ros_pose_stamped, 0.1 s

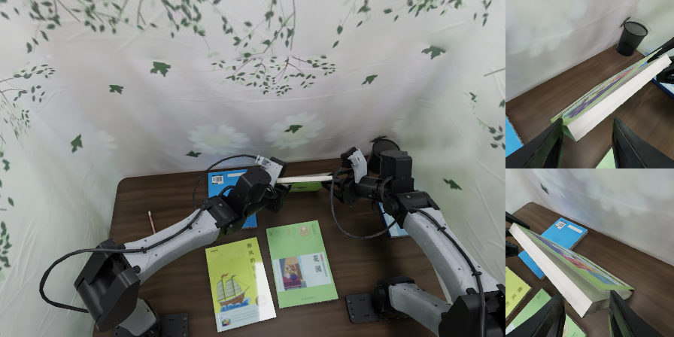R 306 -206 194, 57 65 -50, 64 -73 -22, 40. L 308 -67 196, 58 -63 -52, -65 -74 18, 44. Camera -87 30 919, 53 -3 -85, -9 -100 -2
right_pose: {position: {x: 0.3064, y: -0.2057, z: 0.1940}, orientation: {x: -0.828, y: -0.253, z: -0.424, w: 0.266}}
right_gripper: {position: 0.0399}
left_pose: {position: {x: 0.3084, y: -0.0671, z: 0.1963}, orientation: {x: 0.829, y: -0.266, z: 0.427, w: 0.244}}
left_gripper: {position: 0.0445}

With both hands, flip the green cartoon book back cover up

right_pose: {position: {x: 0.2990, y: -0.1880, z: 0.2160}, orientation: {x: -0.794, y: -0.290, z: -0.441, w: 0.302}}
right_gripper: {position: 0.0343}
left_pose: {position: {x: 0.2885, y: -0.0778, z: 0.2167}, orientation: {x: 0.808, y: -0.291, z: 0.427, w: 0.284}}
left_gripper: {position: 0.0339}
